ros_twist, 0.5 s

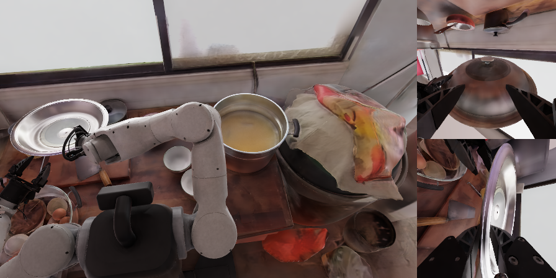R 400 248 309, 53 61 -58, 54 29 79, 14. L 362 415 270, 86 -48 16, 49 87 0, 79. Camera -202 -165 1073, 59 -7 -80, -12 -99 0

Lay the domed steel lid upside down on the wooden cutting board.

right_twist: {linear: {x: -0.002, y: 0.026, z: -0.171}, angular: {x: -0.05, y: -0.13, z: -0.01}}
right_gripper: {position: 0.000}
left_twist: {linear: {x: -0.096, y: 0.052, z: 0.027}, angular: {x: 0.00, y: 0.00, z: 0.00}}
left_gripper: {position: 0.079}
